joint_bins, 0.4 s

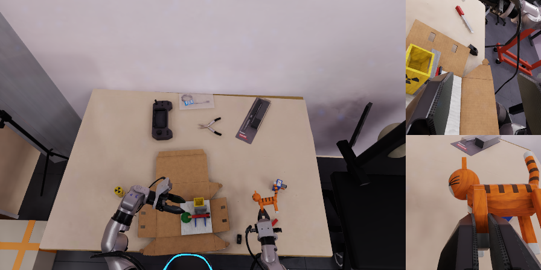R joints 22 -74 -2 -29 53 -1 -21, 291 -257 112, 97 4 -25, 12 -95 29, 11. L joints -65 52 -31 19 -57 55 -75, 284 48 160, -14 -95 -27, -78 -6 63, 52. Camera 67 -23 1098, 48 1 -87, 5 -100 2

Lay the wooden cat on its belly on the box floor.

121 135 151 114 87 120 125 0 124 133 116 129 116 121 132 168
